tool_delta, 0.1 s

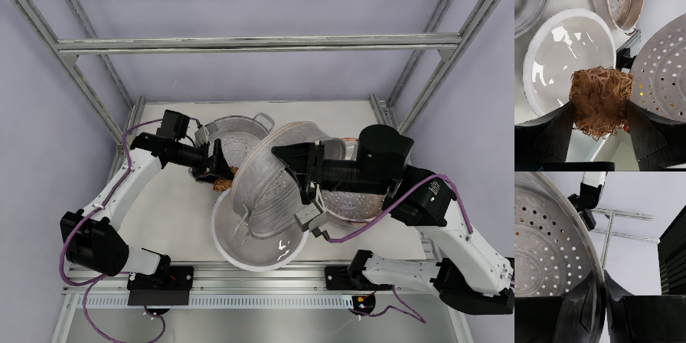R 29 457 308, -96 18 20, -19 -98 -4, 10. L -106 709 401, 80 60 9, 60 -77 -20, 64. Camera 953, -2 86 51, 100 2 0

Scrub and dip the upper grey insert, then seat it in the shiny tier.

R473487471516479516490 L493489515514507530460
